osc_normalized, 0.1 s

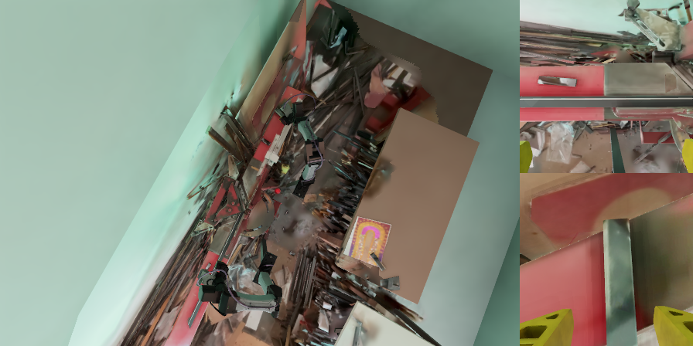R 309 -651 146, 55 -21 -81, -37 -93 -1, 48. L 277 356 395, 45 0 -89, 2 -100 0, 94. Camera 237 -117 1578, 4 -8 -100, -90 -43 0

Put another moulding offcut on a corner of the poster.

[-0.005, -0.001, -0.001, 0.000, 0.000, 0.000, -0.03, 0.000, 0.000, 0.000, 0.000, 0.000, 0.000, -1.00]
